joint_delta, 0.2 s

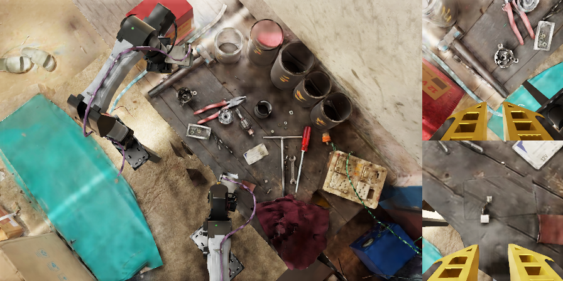R joints 49 58 15 -13 10 12, 175 -105 24, 49 30 -82, 54 -84 2, 25. L joints 15 90 97 -91 13 60, 280 297 243, 17 -19 -97, -72 -69 1, 11. Camera 133 -74 1301, 8 10 -99, 76 -65 0

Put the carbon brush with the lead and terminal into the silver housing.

R500488509521493497499 L500500500500500500499
